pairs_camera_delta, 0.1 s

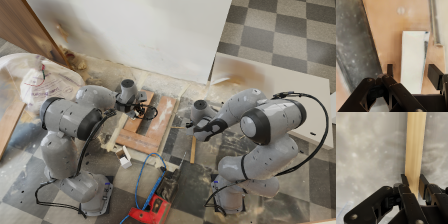R 184 130 1253, 4 49 87, -99 -12 12, 23. L -216 2 1299, 0 46 89, -83 -49 26, 59. Camera 1192, 0 -46 -89

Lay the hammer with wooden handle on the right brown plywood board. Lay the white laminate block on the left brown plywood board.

R: grip=-23 | L: position x=-6 y=-15 z=-32 rotation rx=+0.0 ry=-0.1 rz=-0.2 grip=-1
